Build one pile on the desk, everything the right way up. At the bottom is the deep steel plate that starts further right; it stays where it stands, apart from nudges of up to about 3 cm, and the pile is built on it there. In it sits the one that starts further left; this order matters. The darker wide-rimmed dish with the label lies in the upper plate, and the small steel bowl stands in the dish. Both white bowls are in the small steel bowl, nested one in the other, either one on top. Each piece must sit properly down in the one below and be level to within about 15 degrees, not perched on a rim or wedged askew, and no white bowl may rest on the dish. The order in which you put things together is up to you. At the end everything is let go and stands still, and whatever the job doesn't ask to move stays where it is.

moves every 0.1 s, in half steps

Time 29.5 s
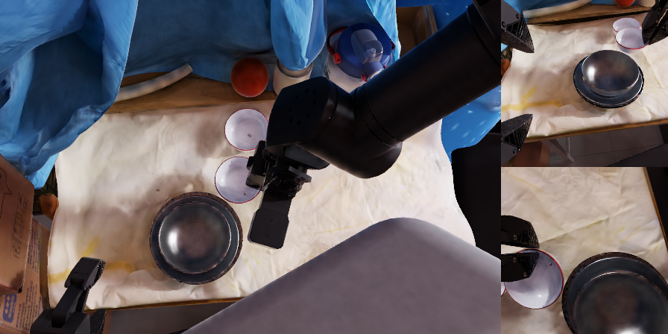C572 R503709307484599506405483525004e569580306 L444689265508581558490559420080e384588194

R469406461498490500496e513452496
R460418452496490497496e503468496
R453454440496490499496
R449482445498492500496
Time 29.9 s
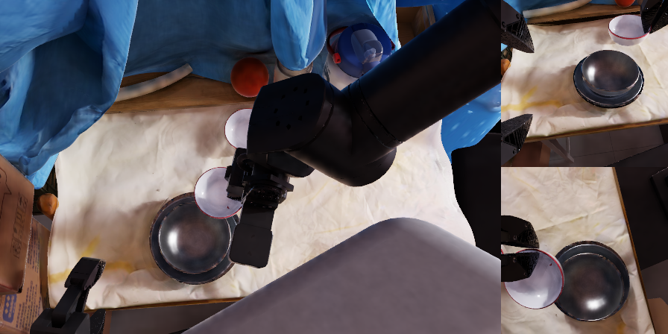C572 R495696297485599503403485520004e568574305 L444689265508581558490559420080e384588194

R459500447496492497496
R474502464496494497496
R480502476e491528502
R480504478498498498496e495534503
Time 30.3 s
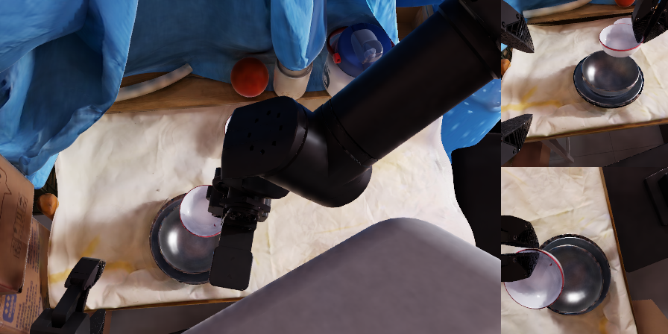C572 R490697290487599501402487517004e562577305 L444689265508581558490559420080e384588194

R477506469
R480504478498498500496
R487502485
R488502488498498500496e500522500
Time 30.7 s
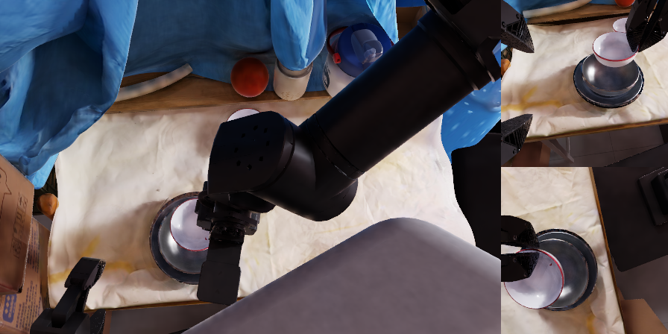C572 R487697286487599499402488515004e560581305 L444689265508581558490559420080e384588194

R491502492e506526501
R491504492
R493502493
R491502492500498500496
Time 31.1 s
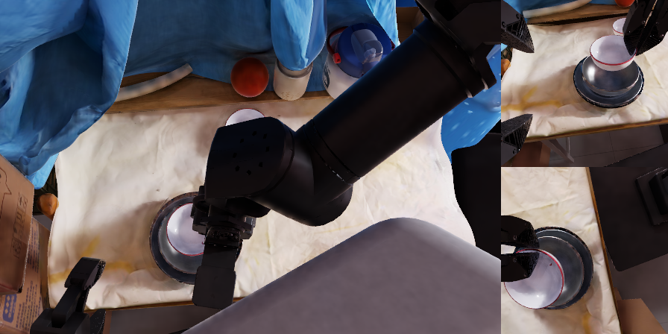C572 R485698284487599498402488515004e560584306 L444689265508581558490559420080e384588194

R491502492
R495500495e508524502
Re512522500
hold
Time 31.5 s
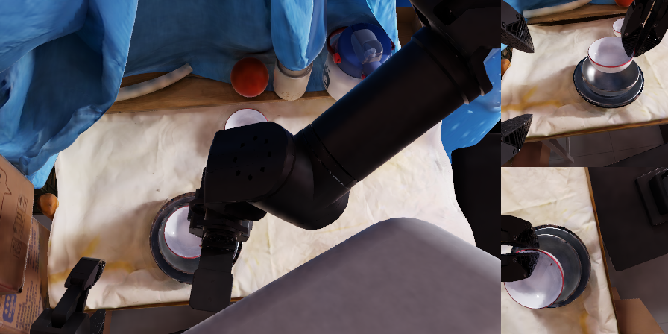C572 R484698283487599498402488514004e561587306 L444689265508581558490559420080e384588194

hold
hold
hold
hold
R500522502498498498496
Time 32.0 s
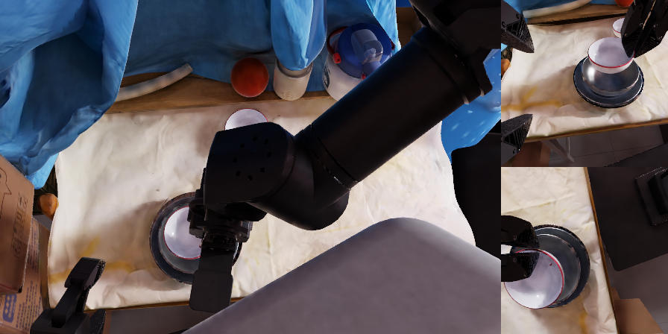C572 R484698283487599497402488514004e561588305 L444689265508581558490559420080e384588194

R500544500496498497496
R504558501495500495496
R506556499495500495496e501552494
R504542501e507548495
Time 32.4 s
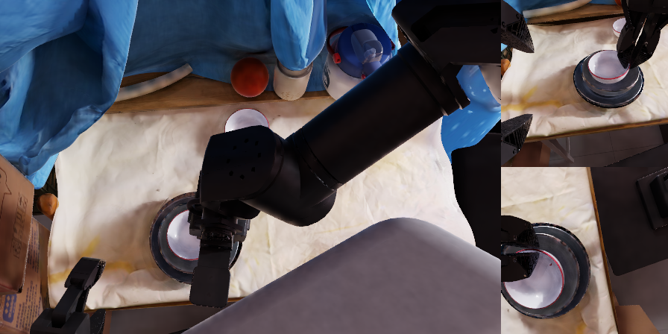C572 R484708284490599495401491513004e559594305 L444689265508581558490559420080e384588194

R503532494
R496514497498500502514
R494506501500500500507
R498502502500500500505
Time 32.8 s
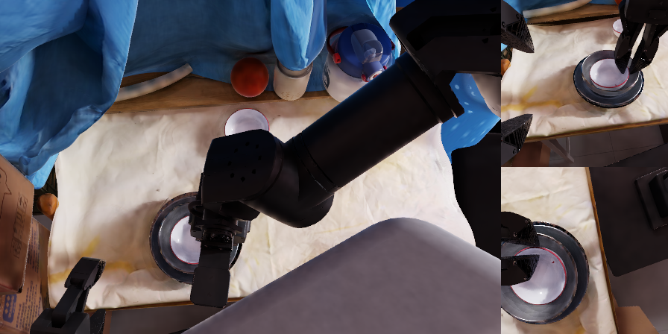C572 R484710284490599494401491513011e560597304 L444689265508581558490559420080e384588194

Re509514498
R504458503e526492505
R508414502
R512436533504506503500
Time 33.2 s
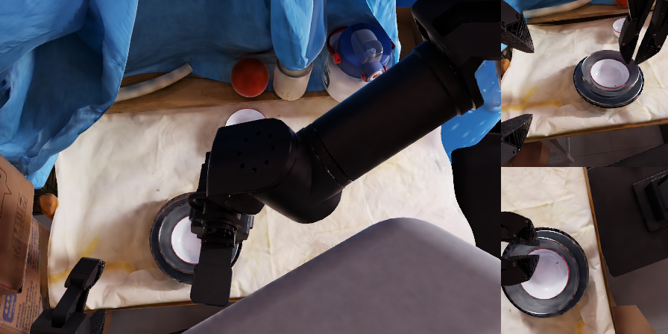C572 R485701284490599494401491513011e564595305 L444689265508581558490559420080e384588194

R521486559507512503500
R529514559506514501500
R531516559506514499506
R532516565506516499506
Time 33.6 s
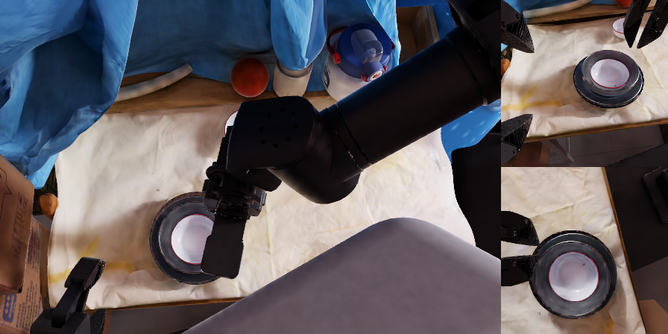C572 R490702296488599499403489522013e570593306 L444689265508581558490559420080e384588194

R533518570506516501505
R533518570506516501505
R536518566506516499500
R535518564506516499500
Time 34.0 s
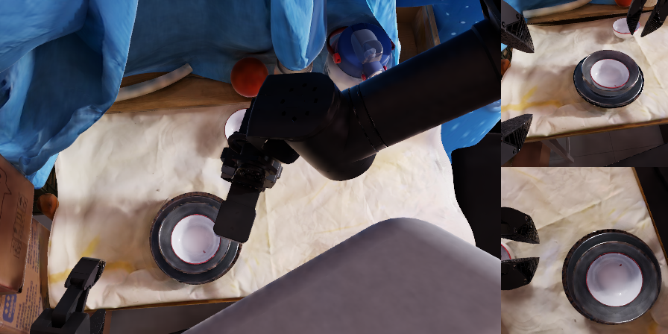C572 R496704309488599505406486531018e576593305 L444689265508581558490559420080e384588194

R535520564506516501505
R536520566506516501500
R535520560506514501500
R523514537504508499500
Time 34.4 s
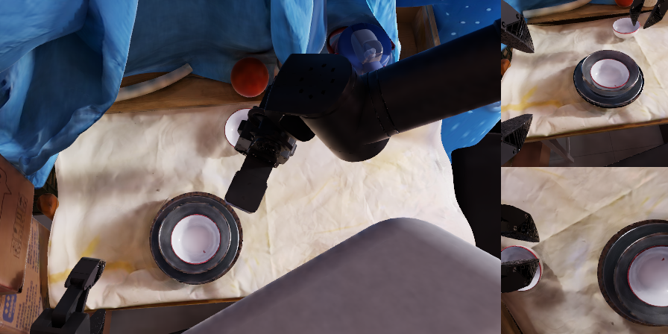C572 R501707322487599511410484540022e580594305 L444689265508581558490559420080e384588194

R519512528502508498500
R517512530502508500500
R519512530502508500500
R516510523502506500500
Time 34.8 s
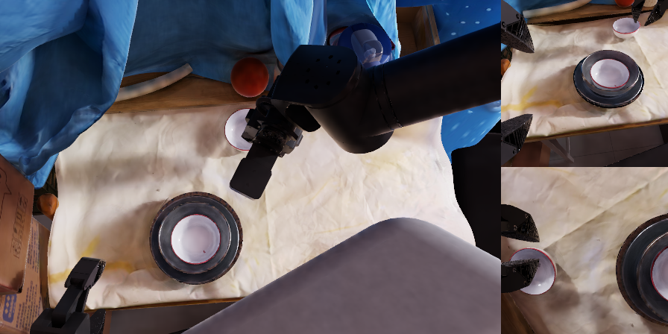C572 R504709327487598514412483544022e581595304 L444689265508581558490559420080e384588194

R511508518
R511508514500504500500
R512506512
R510506510500504498500
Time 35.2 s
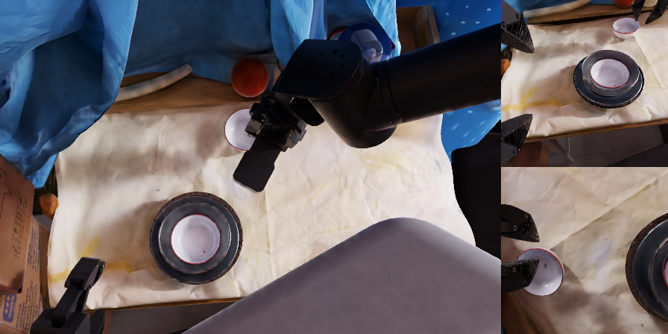C572 R506709330487598514413482545022e582595304 L444689265508581558490559420080e384588194

R508506510
R506506509502504500500
R507508507
R507506505
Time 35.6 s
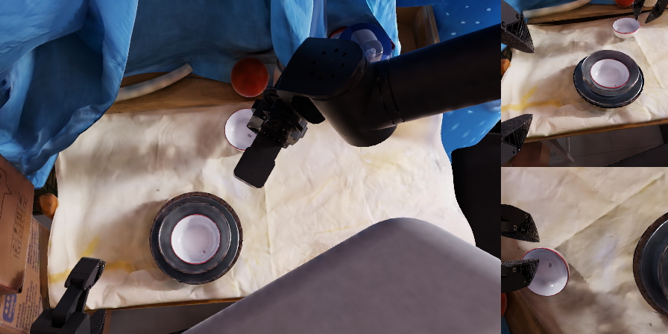C572 R506710332487598516414481547022e582595304 L444689265508581558490559420080e384588194

R506504503
R506504501
R504504501
R504504499
R502504498
hold
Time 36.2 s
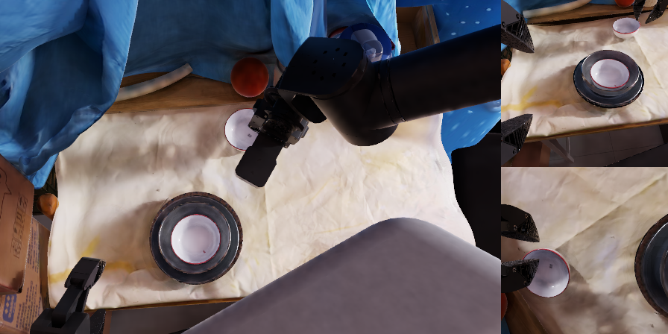C572 R507710332488598516414481547022e582596304 L444689265508581558490559420080e384588194

hold
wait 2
R499518504
R499536506498502500500
R500544502
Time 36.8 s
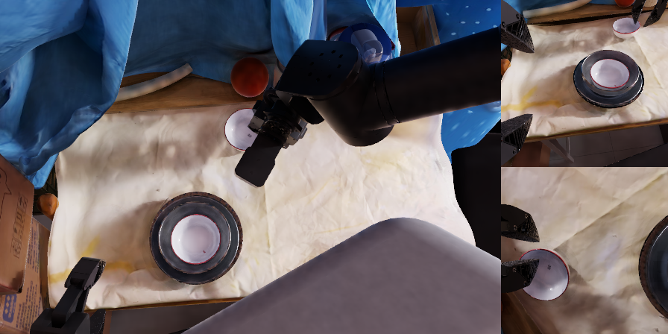C572 R507715333488598515414482548022e581598304 L444689265508581558490559420080e384588194

R496542501
R496524501500500500477
R498508500500498500477
R500500500500498500484
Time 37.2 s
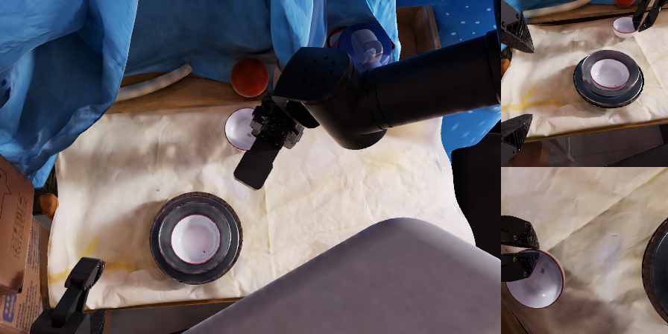C572 R506719333488598515414482547004e579601304 L444689265508581558490559420080e384588194

hold
hold
hold
R491476486
R483454470
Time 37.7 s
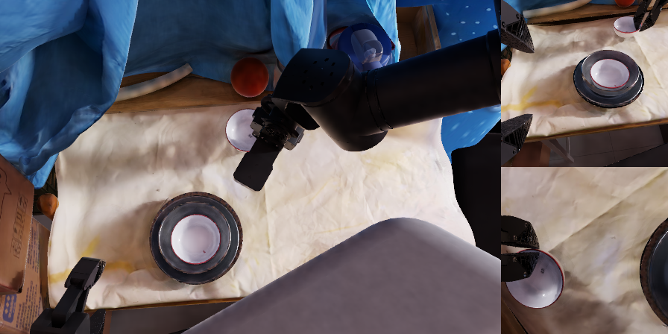C572 R506717331489598515414483548004e579599304 L444689265508581558490559420080e384588194

R469430447497490504497
R463418438497484504497
R461418429497482504497
R458426423497482504497
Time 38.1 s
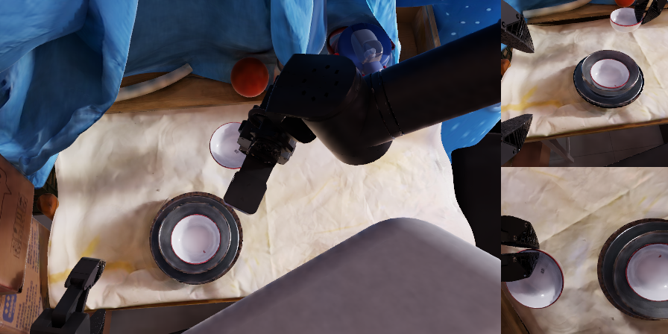C572 R500703318486598512410483539004e580592305 L444689265508581558490559420080e384588194

R464452424497482504497
R465472428497482504497
R469484429496484501497
R469492431498484502497
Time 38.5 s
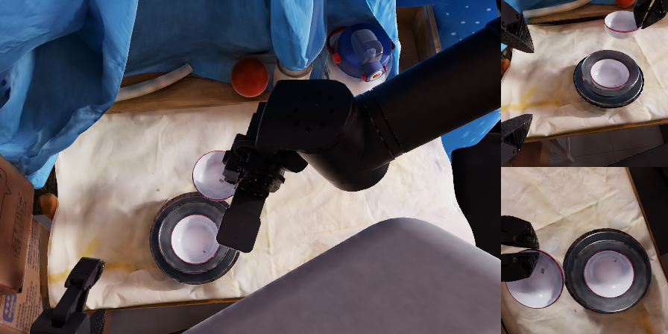C572 R494698304484598508406482529004e577590305 L444689265508581558490559420080e384588194

R469500431497484504497
R473506432497484504497
R483506452498490500497
R487504461498492500497
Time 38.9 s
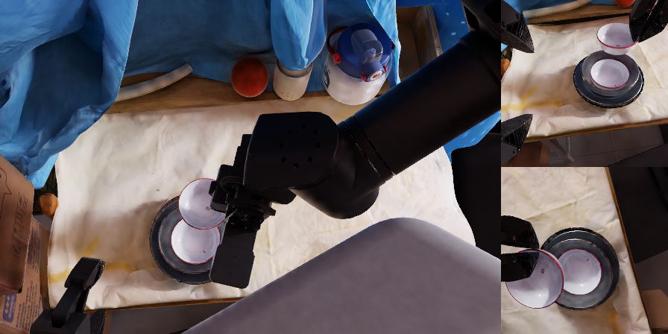C572 R489698294482598506404481522004e573591306 L444689265508581558490559420080e384588194

R486504465498492502497
R487504463498492502497
R490504469498492500497
R491502474498494500497
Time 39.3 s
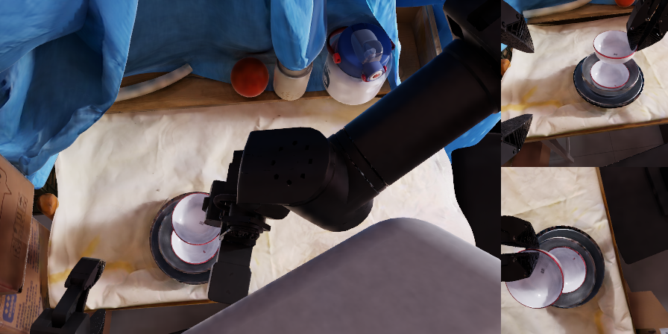C572 R487699288481598504403481517004e570592306 L444689265508581558490559420080e384588194

R494502478
R496502481498496500497
R495502483
R494502487
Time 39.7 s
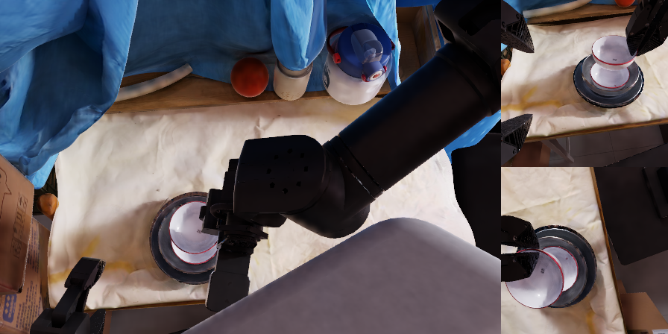C572 R486699286481598502403481515004e568593306 L444689265508581558490559420080e384588194

R494502487500498502497
R495500485
R496500487498498500497
R498500491
